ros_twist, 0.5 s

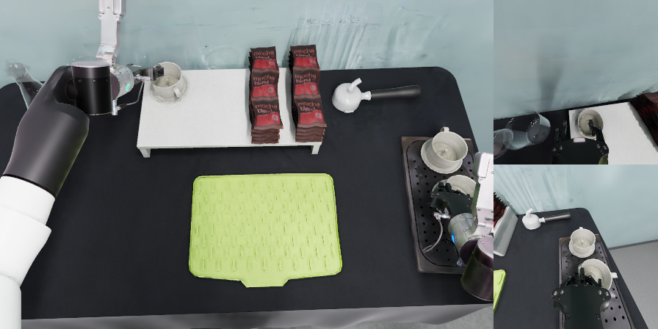R 485 -389 62, 79 -13 -60, -16 -99 0, 6. L 724 262 150, 73 -6 -68, -7 -100 0, 57. Camera 149 1 862, 43 3 -90, 3 -100 -2

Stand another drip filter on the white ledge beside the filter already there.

right_twist: {linear: {x: 0.001, y: 0.004, z: 0.013}, angular: {x: 0.00, y: -0.02, z: -0.01}}
right_gripper: {position: 0.000}
left_twist: {linear: {x: -0.196, y: 0.143, z: 0.037}, angular: {x: 0.01, y: 0.00, z: -0.07}}
left_gripper: {position: 0.069}
